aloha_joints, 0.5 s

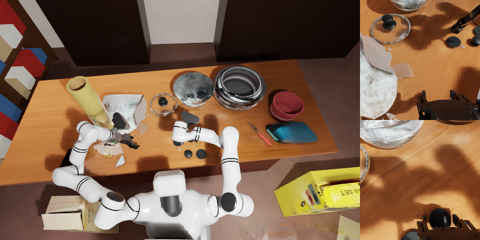R joints 87 89 -130 -79 -113 -101 285, 407 -94 26, 31 -18 -93, -50 -87 0, 61. L joints -39 -65 79 97 90 105 -164, 359 221 102, 24 -35 -90, -82 -58 0, 61. Camera -109 -41 1102, 51 1 -86, -3 -100 -2
[-0.689, -1.135, 1.382, 1.688, 1.571, 1.825, -2.860, 0.99, 1.519, 1.558, -2.262, -1.375, -1.975, -1.756, 4.971, 0.98]

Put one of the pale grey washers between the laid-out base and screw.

[-0.689, -1.135, 1.382, 1.688, 1.571, 1.825, -2.860, 0.99, 1.591, 1.534, -2.187, -1.290, -1.854, -1.806, 4.787, 0.93]
